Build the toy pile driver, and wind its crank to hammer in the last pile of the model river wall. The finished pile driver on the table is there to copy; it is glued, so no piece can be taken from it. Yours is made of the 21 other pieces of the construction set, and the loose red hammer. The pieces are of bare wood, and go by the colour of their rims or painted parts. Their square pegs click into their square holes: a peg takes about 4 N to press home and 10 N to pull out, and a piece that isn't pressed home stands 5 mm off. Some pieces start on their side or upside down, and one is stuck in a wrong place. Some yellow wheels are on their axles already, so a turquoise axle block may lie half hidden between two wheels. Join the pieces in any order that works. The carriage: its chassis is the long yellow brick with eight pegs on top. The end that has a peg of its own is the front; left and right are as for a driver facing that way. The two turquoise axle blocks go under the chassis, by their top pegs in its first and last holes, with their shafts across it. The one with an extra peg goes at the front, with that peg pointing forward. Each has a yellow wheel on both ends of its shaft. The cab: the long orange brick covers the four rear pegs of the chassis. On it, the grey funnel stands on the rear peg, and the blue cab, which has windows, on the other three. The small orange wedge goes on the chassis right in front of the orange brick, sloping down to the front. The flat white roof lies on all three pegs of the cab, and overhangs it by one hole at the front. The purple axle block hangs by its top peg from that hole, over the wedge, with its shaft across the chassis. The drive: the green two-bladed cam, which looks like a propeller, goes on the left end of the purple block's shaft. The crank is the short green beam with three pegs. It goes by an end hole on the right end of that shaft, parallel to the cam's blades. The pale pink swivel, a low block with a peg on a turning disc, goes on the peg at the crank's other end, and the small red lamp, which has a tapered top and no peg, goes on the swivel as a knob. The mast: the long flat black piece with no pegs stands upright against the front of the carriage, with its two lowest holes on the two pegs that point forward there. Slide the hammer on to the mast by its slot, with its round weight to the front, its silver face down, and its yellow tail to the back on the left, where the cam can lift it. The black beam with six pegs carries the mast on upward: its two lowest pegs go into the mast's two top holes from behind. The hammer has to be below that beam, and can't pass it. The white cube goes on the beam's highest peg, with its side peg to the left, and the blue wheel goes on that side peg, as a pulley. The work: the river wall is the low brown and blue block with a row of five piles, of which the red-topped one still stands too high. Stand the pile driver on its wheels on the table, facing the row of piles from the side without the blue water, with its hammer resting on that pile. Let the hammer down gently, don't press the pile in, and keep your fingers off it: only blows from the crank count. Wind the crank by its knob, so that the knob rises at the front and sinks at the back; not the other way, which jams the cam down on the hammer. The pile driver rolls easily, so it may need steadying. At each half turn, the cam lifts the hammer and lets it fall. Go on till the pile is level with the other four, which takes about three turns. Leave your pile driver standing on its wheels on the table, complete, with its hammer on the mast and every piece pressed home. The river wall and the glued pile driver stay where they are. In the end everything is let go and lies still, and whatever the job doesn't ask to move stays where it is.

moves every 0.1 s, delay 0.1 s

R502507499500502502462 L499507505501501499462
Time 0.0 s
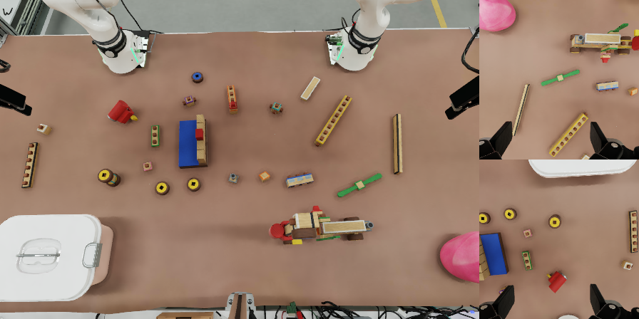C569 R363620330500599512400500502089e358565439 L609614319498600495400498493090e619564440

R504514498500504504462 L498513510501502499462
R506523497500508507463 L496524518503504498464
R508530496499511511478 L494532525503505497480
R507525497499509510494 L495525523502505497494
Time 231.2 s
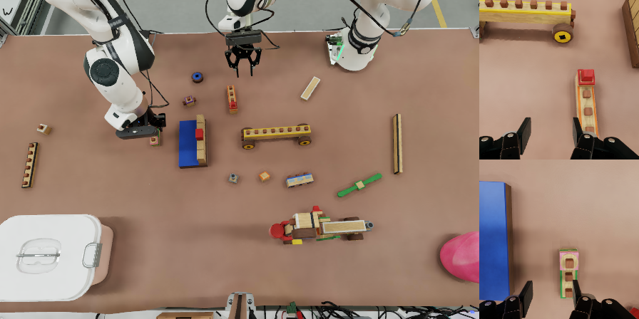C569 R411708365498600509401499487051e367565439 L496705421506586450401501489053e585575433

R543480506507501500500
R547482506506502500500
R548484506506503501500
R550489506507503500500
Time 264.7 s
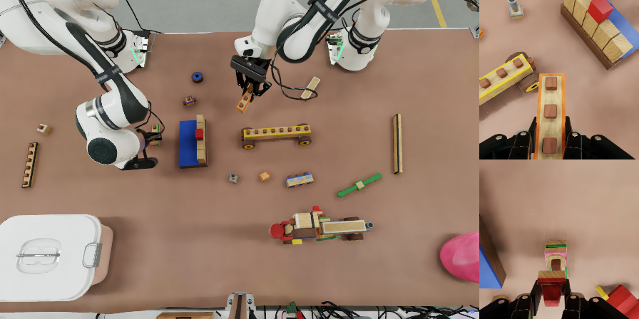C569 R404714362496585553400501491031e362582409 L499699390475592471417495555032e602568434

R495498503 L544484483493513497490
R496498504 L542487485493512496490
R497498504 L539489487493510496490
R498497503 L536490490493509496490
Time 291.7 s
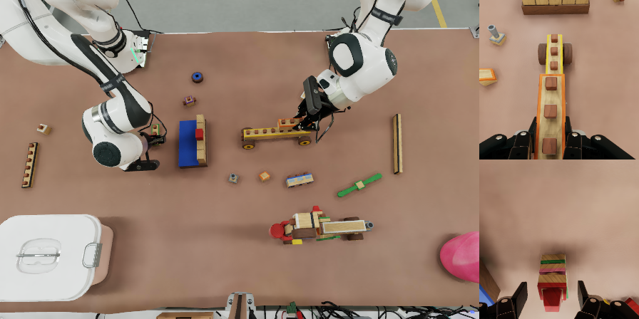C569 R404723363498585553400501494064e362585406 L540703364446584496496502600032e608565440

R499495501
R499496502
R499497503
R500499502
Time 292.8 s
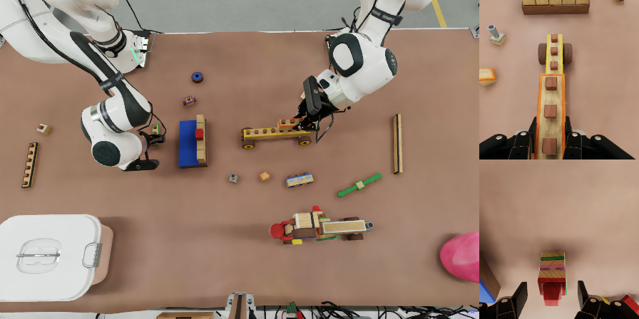C569 R403721363498585553400501493064e362584406 L541704365446584496496501600032e608565440

L501508500
L500508499
L500507499
L499505499
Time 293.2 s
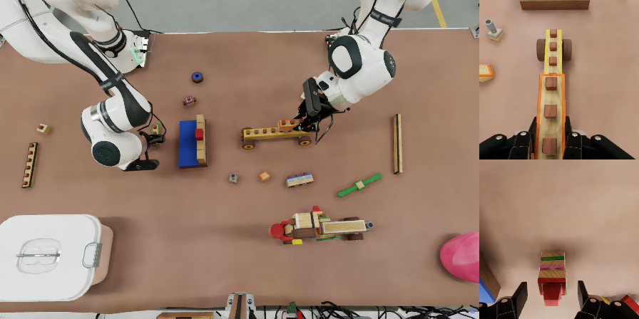C569 R403721363498585553400501493064e362584406 L541706365447585497496501600032e607565439

L499504499
L498502498
L498501498
L498500498
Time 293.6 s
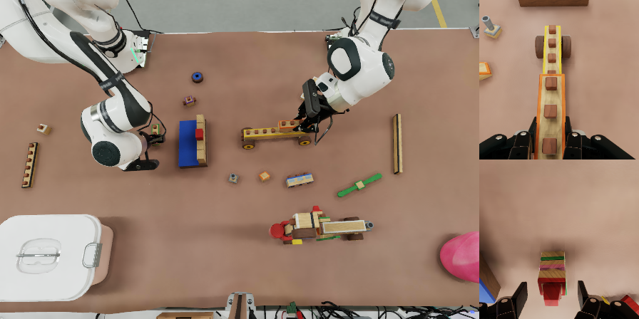C569 R403721363498585553400501493064e362584406 L541707365447585498496500600032e606566438

L498500498
L498500499
L498500499
hold
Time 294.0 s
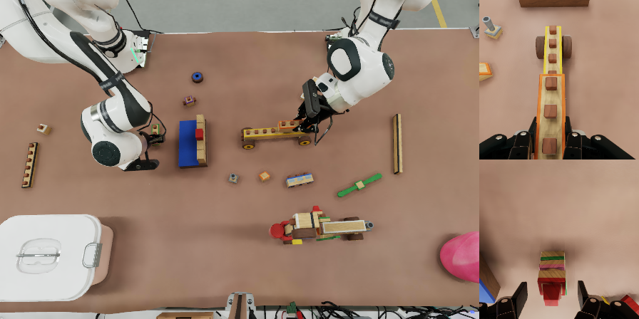C569 R403721363497585553400501493064e362584406 L541707365447584497496501600032e606566437

hold
L499501500
hold
hold
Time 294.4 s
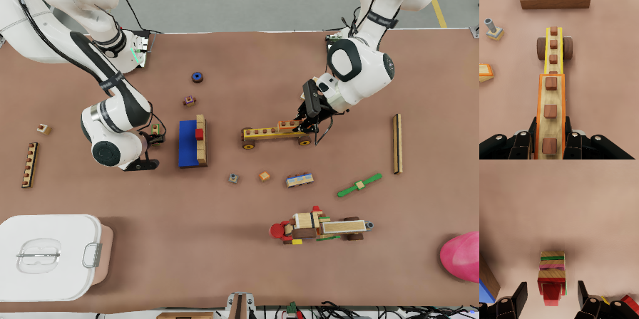C569 R403721363497584553400501493064e362584406 L541708365446584496496502600032e606566437

hold
L499501500
L499502500
L499502500
L500503500
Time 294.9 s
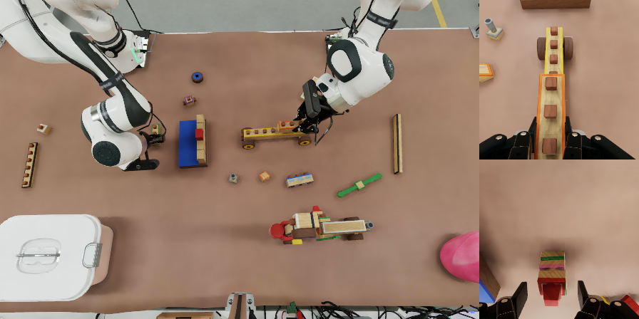C569 R403721363497584554400501493064e362584406 L541708364446584496496502600032e606566437

L500503500
L500503500
L500503500
L500502500
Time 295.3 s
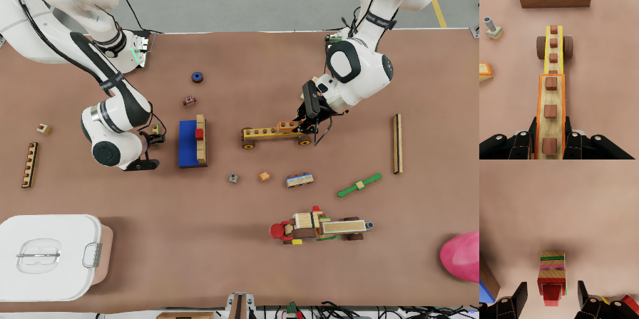C569 R403721363497584554400501493064e362584406 L541709364446584496496502600032e605566436

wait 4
L500501500
L500502500500500499490
L502507503501500499490
L503511505502500498490
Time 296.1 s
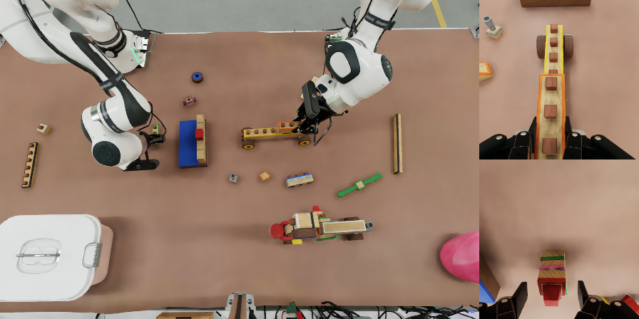C569 R403721363497584554400501493064e362584406 L541709364446584496496502600032e605567436

L505516508503500498490
L506519510503500498490
L508524512504500497490
L510529515505500496490
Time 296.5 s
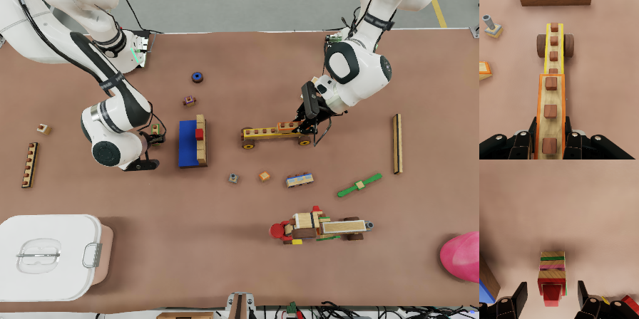C569 R403722363498585553400501493064e362584406 L541710365446584496495502600032e605567435

L512534517506500496490
L515539520506500495490
L516539520506500495490
L516538520506500495490
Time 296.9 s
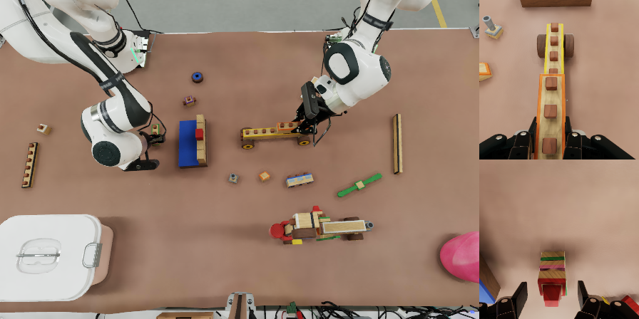C569 R403722363498585553400501493064e362584406 L540710364445584495495502600032e604567435

L509519510504500496490
L502500500501500498490
L503500500
L505501501
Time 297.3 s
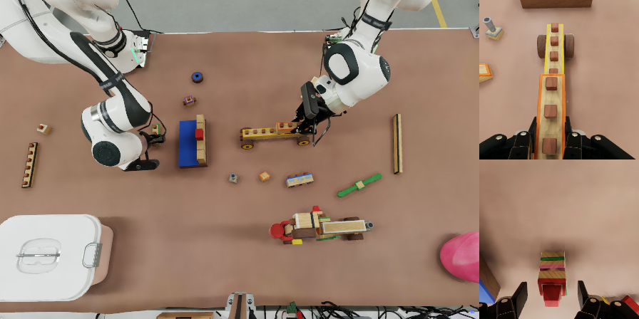C569 R403722363498585553400501493064e362584406 L539710364445583495495503600032e604567435

L508503501
L508503501
L508503501
L508503501
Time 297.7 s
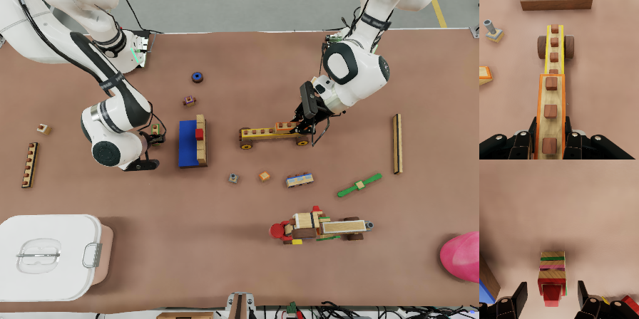C569 R403722363498585553400501493064e362584406 L539710364445583495495503600032e604567435

L508503501
L507503501
L507503502
L507503502
